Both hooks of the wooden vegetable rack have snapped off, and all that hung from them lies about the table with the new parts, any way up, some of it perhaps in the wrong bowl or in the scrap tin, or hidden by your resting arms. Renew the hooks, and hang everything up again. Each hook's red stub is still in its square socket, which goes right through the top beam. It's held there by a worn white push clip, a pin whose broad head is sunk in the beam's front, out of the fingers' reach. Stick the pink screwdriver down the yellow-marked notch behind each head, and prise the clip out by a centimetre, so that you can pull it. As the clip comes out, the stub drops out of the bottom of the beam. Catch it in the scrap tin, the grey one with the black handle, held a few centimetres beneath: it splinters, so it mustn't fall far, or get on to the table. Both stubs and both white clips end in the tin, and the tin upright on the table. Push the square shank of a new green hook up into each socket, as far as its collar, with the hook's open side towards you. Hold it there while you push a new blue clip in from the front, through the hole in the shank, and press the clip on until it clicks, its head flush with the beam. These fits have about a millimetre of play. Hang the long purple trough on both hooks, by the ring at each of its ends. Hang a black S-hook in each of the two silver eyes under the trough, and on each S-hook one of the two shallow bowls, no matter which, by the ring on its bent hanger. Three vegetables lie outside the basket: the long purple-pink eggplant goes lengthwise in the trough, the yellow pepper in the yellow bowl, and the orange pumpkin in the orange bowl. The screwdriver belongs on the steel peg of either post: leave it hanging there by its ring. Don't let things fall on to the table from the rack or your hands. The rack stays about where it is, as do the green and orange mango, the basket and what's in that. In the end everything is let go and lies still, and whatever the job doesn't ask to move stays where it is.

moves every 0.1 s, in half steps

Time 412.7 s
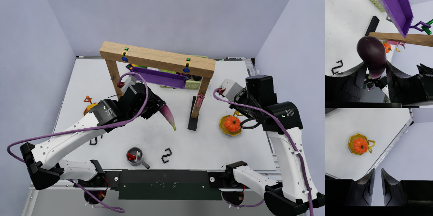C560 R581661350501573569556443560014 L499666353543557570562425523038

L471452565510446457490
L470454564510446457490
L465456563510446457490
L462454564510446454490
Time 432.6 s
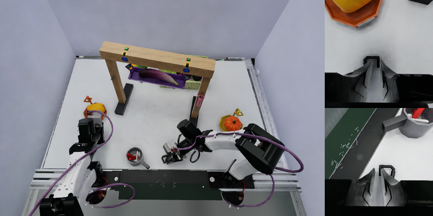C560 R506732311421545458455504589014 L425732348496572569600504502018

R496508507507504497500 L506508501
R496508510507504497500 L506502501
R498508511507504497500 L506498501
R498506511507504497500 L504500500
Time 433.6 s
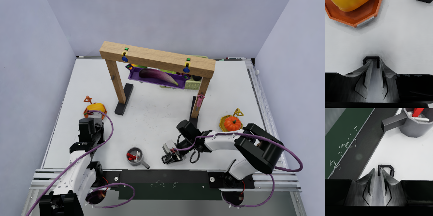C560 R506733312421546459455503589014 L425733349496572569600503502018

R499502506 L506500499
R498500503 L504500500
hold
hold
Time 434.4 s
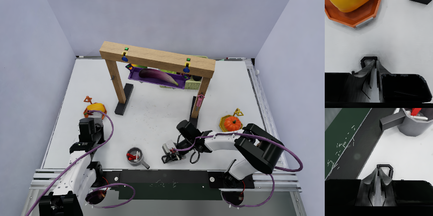C560 R506733312421547460456502590005 L426733349496572569600503502006

hold
L501504498
L499504497
R500474500 L500480496
R500450500498500499496 L499458494
R496430502500500500496 L498434499502500501496
R487412509506500506496 L499416509506500501496
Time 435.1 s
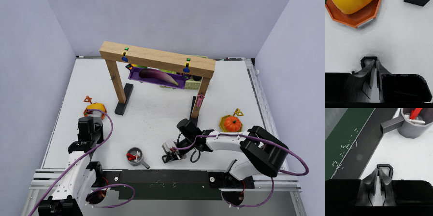C560 R506728312421547460456502590005 L426728349497571570600503502006

R490434508506500506496 L497436508
R497462501 L498468499
R504490498497500498496 L499498490493500500496
R505498496 L499506490493500500496
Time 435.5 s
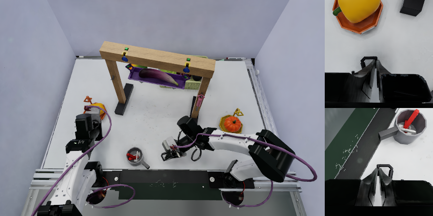C560 R505723313421547461456501590005 L426723350497570571600503502006

R504500498497500498496 L499508494494500501496
R505506496 L499512494493500500496
R505506496 L499512494493500500496
R505506496 L499510494494500501496
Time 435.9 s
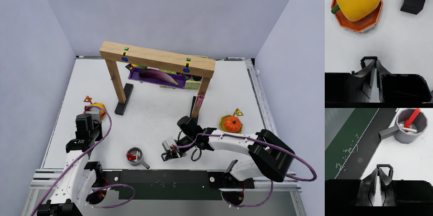C560 R506724313421547461456501590005 L426724349497571570600503502006

R505502496 L499506494
R504500498 L498504496
L499504494
L498504496
L498504496
L498504496
L498504496
L498504496
L498504496
L498504496
L498504496
L498504496
L500496504498506511496
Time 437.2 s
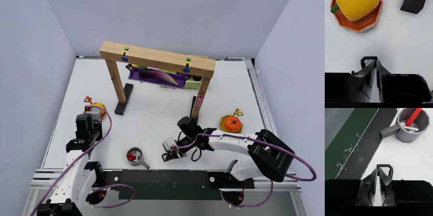C560 R506725312421547461456502590005 L426724349496571570600503502006

L499486513500512523496
L505476522499522535496
L510460532502530542496
L511444542506532544496
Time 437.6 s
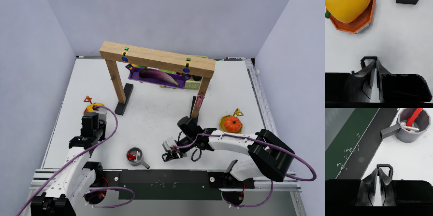C560 R506725312421547460456503590005 L428725350495574567598516489006

L512438548507532545496
L514440546507530545496
L515442545507530545496
L517442544507530545496
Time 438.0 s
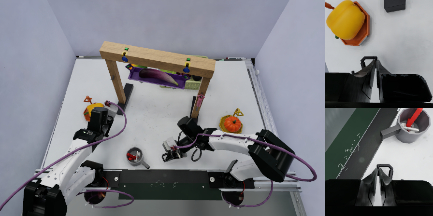C560 R506724312421547460456503590005 L432720354492574567589535472006

L519440545509530546496
L521440542509530546496
L524440541507530545496
L524440541507530545496
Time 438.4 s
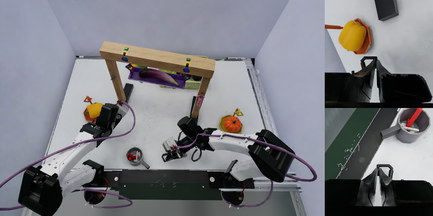C560 R506724312421547460456503590005 L437716359488572568574552457006

L524438541507530545496
L526440538506530546496
L528442534506528546496
L531444534506528546496
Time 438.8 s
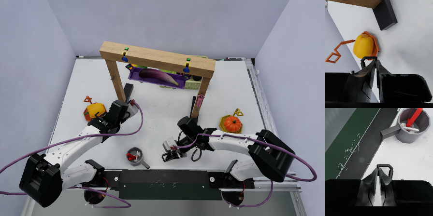C560 R506724312421547460456503590005 L442711363485569571553566447006

L529444532506528546496
L530444531505528548496
L532442532505528548496
L536442530505530548496
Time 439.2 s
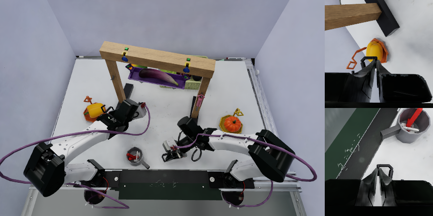C560 R506724312421547460456503590005 L448707367482566573529574440006

L534442528505528548496
L535442527505528548496
L537442528504528550496
L540444527504528550496
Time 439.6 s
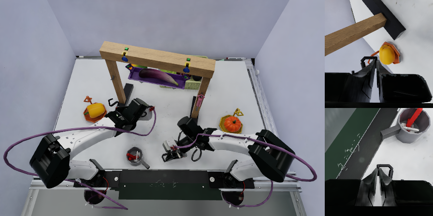C560 R506724312421547460456503590005 L455703370480562576502578437006

L541444525504528550496
L542444524504528550496
L542442524504528550496
L544442523504528550496
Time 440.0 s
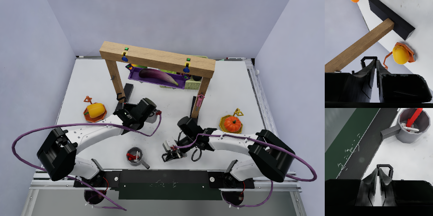C560 R506724312421547460456503590005 L462699373479558579476575438006

L544442523504526550496
L546444521504524547496
L541448521504522543496
L534452517504516535496
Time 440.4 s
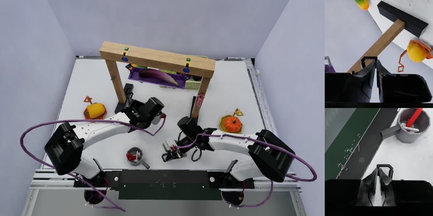C560 R506724312421547460456503590005 L469695376479554581454567443006

L527460517506510525496
L522466518505506515496
L517472518505502510496
L517472518506500506496
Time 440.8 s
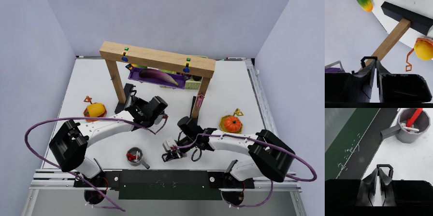C560 R506724312421547460456503590005 L472694378478553582446563444006

L519472519505500503496
L517472518506500501496
L515472517506498501496
L510474514506498501496
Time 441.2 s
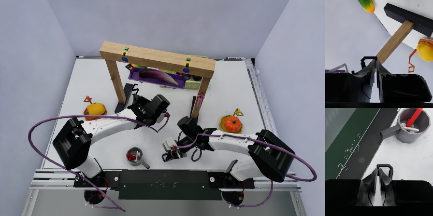C560 R506724312421547460456503590005 L474693380478553582446563445006

L507476511506498501496
L503476507506498501496
L501476506506498501496
L501474506506498501496
L501476506506498501496
L501476506506498501496
L501476506506498501496
L501476506506498501496
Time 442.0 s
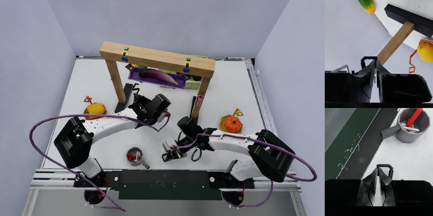C560 R506724312421547460456503590005 L475693380478553582445563445006

L501474506506498501496
L501478506
L501484503
L499492502
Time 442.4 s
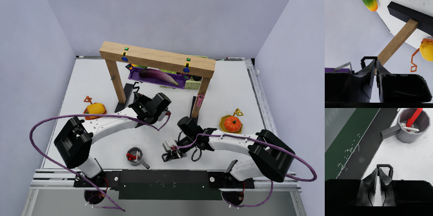C560 R506724312421547460456503590005 L475691381478551583446564446006

L500494500
L500494500
L500494500
L500494500
L500494500
L500494500
L500496500
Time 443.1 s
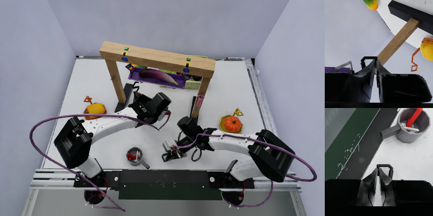C560 R506724312421547460456503590005 L475691381477551583446564446006

hold
hold
hold
L511500509498502499496
L520502517499506497496
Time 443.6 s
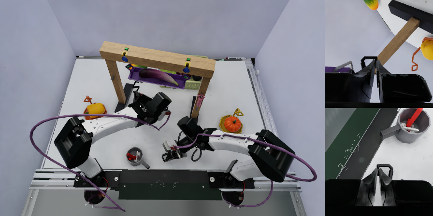C560 R506724312421547460456503590005 L475690381477551583445564446006

L526500526499506497496
L527502529499506497496
L530500531500506496496
L532498532503506492496
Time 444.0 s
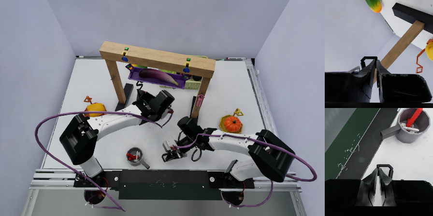C560 R506724312421547460456503590005 L479690384478550584443563447006

L523512524501506494496
L514524516499504494496
L505530510
L501528506
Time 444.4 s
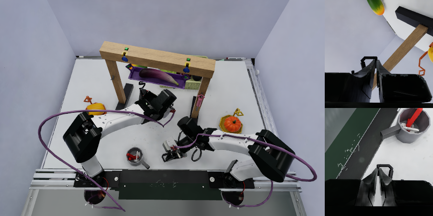C560 R506724312421547460456503590005 L481691386479549584442563449006

L494530501
L490534496
L485536493
L489528495
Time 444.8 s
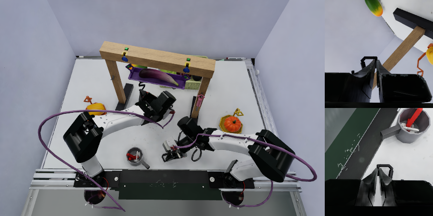C560 R506724312421547460456503590005 L481694385478550584442563448006

L492520497
L498506503500500493496
L502500508503500492496
L500500507501500494496
L500500507501500494496
L500502507501500494496
L500502507501500494496
L500502507501500494496
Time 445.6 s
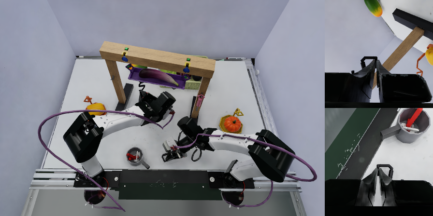C560 R506724312421547460456503590005 L481694385479549584442563448006

L500502507501500494496
L499502506
L499502506
L497504505
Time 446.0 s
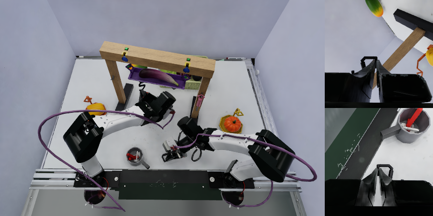C560 R506724312421547460456503590005 L481694386479549585442564449006

L497504505
L497504505
L497504505
L497504505
L499502502499500497514
L500500500500500500512
L503490473497500501510
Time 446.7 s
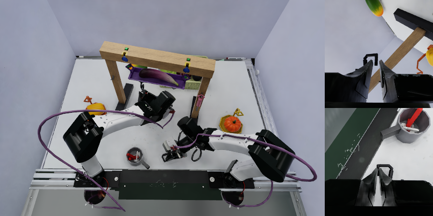C560 R506724312421547460456503590005 L481694386479549585443564449017

L501478449
L496474439497496501500
L493464436
R503502514506506490496 L457466447505484496500
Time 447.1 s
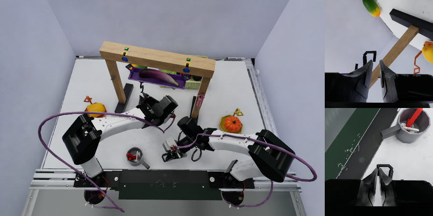C560 R506724312421547460456503590005 L481693380478551583441561447017

R506504525513514482496 L424474455505476496500
R508504533517518477496 L413482462506474499500
R503492544523520479496 L400492463502474501500
R498484548527520477496 L389496466500472504500
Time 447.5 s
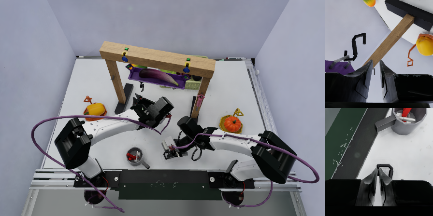C560 R508725316423556469463500593005 L473690376472550582448564444017

R498482548527520477496 L385496468500470504500
R500480549528522475496 L385492468500468504500
R504478550528524475496 L386490467501468503500
R504478550526524474496 L388492468500470504500
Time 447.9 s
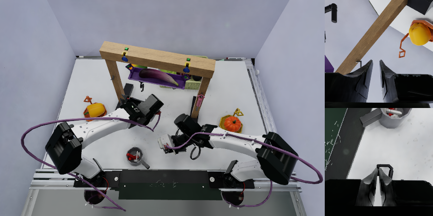C560 R507723322428567482469492595005 L458688374461550577456564437017

R506474551528524475496 L386492464500470504500
R506474551528524475496 L389492463499470506500
R509474550528524475496 L394492462499470506500
R509474550528524475496 L393492459499468506500
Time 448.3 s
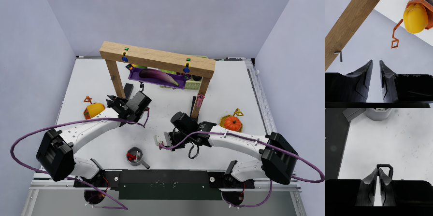C560 R507720328434575497476483595005 L443686371451550571466564431017

R510472551528526475496 L393494456499468506500
R510476551527526477496 L396492456499468506500
R511478550526526474496 L397492454499468506500
R511480550526526474496 L399492451499468506500
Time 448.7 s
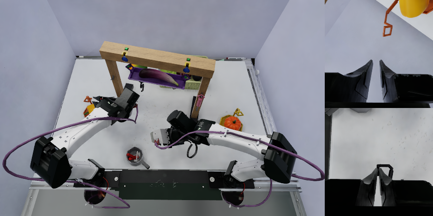C560 R508716334442580512482473595005 L429684368440550563477565427017

R511478550526526474496 L401494450496468507500
R511474550528526475496 L402492446496468507500
R513472551528526475496 L405490445496466507500
R514470549528526475496 L407492444494468506500
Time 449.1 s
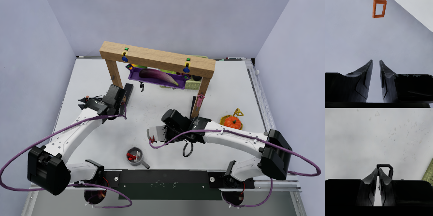C560 R509712340452584525486464592005 L414682363430549552490565425017

R514470549530526474496 L408492443494468506500
R517468548530526474496 L411492442494468506500
R515470547529526476496 L419494445491470506500
R515466547532526475496 L421494441490470505500
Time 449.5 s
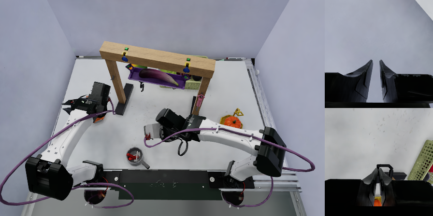C560 R510709345464585539489455589005 L401679356422549539504567426017

R516464550532528475496 L422494439491468504500
R516464546532526475496 L428492441493470503500
R518458551536528473496 L454496457493480503500
R520454555540530471496 L480498476494492501500
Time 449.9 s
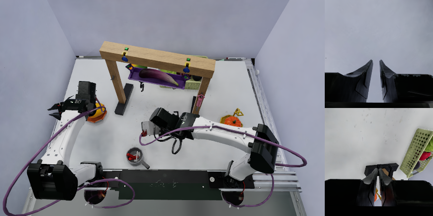C560 R511705351477582551491445583005 L390678350416548526516566427017

R520448558544532468496 L497502486494500501500
R524446560546534468496 L502502489
R528444557547534466496 L502502489
R528440557548534464496 L502502489
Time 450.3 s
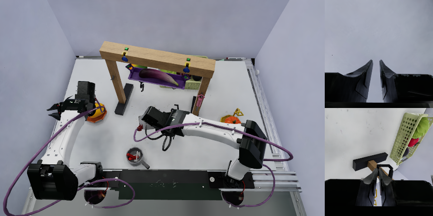C560 R512700359494575566492434574005 L390678350416548525516566426017

R528436557551534464496 L500502488
R526434556551534464496 L502502489
R525438554550530465496 L502502489
R523442550545526469496 L502502489
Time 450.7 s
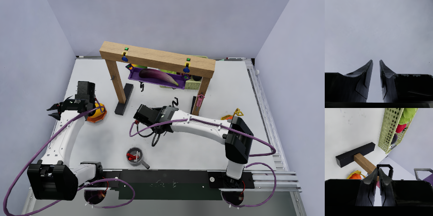C560 R513695366512562578489423563005 L390678350416548525515566426017

R523448543540522473496 L500502488
R516454538531518481496 L502502489
R513462536525514487496 L502502489
R511468535520512491496 L502502489
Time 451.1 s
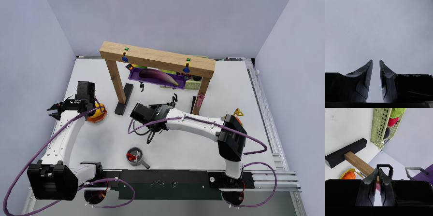C560 R513693370519554582487419557005 L390678350416548525515566426017

R510474532517510492496 L502502489
R505476534515508491496 L500502488
R500478533514508492496 L502502489
R499478532516508493496 L502502489
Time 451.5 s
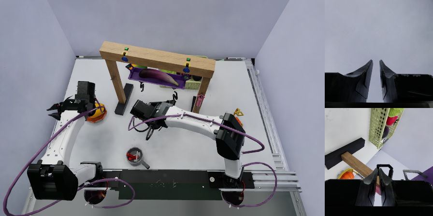C560 R513692373521554582487419557005 L390678350416548525515566426017

R503478525515508495496 L502502489
R504476519515506495496 L502502489
R507476516515506495496 L500502488
R505476515515506495496 L500502488
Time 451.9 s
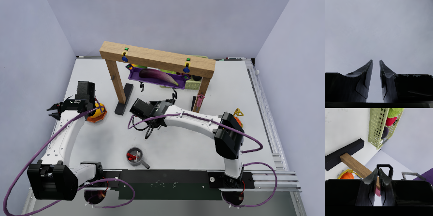C560 R513693374521553582487419557005 L390678350416548525515566426017

R505476515515506495496 L502502489
R508476514515508495496 L502504489
R508476514515508495496 L501502491
R508476514515508495496 L502502489
R508476514515508495496 L502502489
R508476514515508495496 L502502489
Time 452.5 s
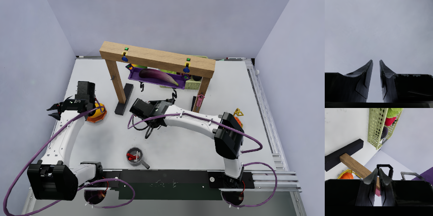C560 R513692375522552582487418556005 L390678350416548525515566426017

R507480511513506494496 L500502488
R507486507510506495496 L500502488
R505492503508504495496 L502502489
R503494502 L501504491
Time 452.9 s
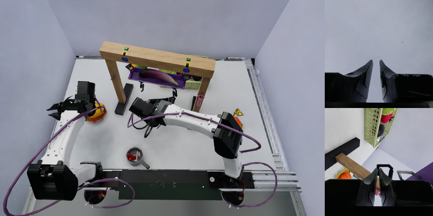C560 R513690376524549584487416553005 L390678350416548525515566426017

R503496502 L502504489
R503494502 L502502489
R502496501 L502504489
R502496501 L502504489
R502496501 L502502489
R502496501 L502504489
R502496501 L500504488
R503496499 L501502491
